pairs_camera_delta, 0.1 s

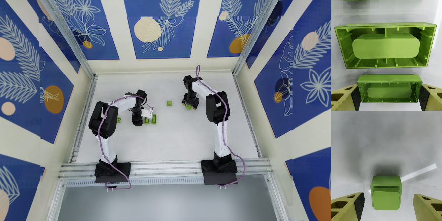R 168 -30 1105, 1 52 85, 89 38 -25, 54. L -179 63 1062, 0 52 86, 1 86 -52, 63. Camera 965, -1 -51 -86

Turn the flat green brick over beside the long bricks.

R: position x=-1 y=+5 z=+8 rotation rx=+0.0 ry=-0.3 rz=+0.2 grip=+1 | L: position x=+1 y=+1 z=+5 rotation rx=+0.6 ry=+0.1 rz=-0.1 grip=-41
